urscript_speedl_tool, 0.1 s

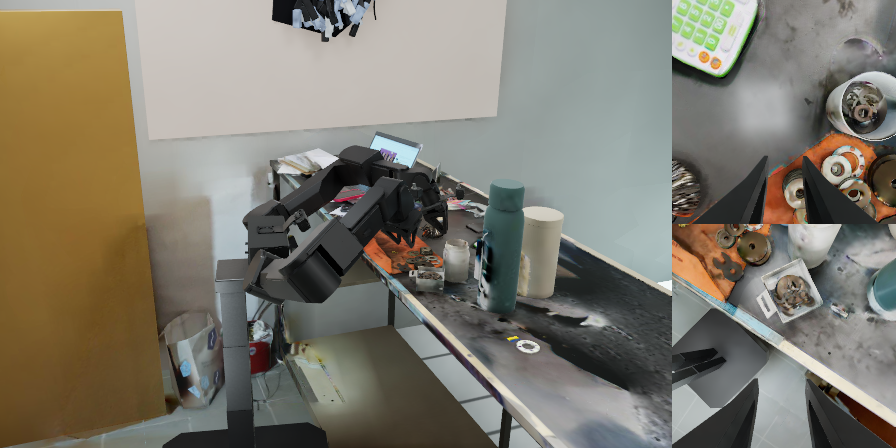R 176 592 1491, 26 90 34, 79 0 -61, 36. L 329 674 1803, 43 90 -12, -27 0 -96, 26. Base. Camera 756, 0 34 94, 100 0 0

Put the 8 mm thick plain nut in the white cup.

speedl(in_tool([0.000, 0.000, 0.000, 0.00, 0.00, 0.00]), a=5) # right
rq_move(163) # right
speedl(in_tool([-0.072, -0.126, -0.013, 0.13, 0.01, -0.23]), a=5) # left
rq_move(189) # left
set_base([0.000, 0.000, 0.00])
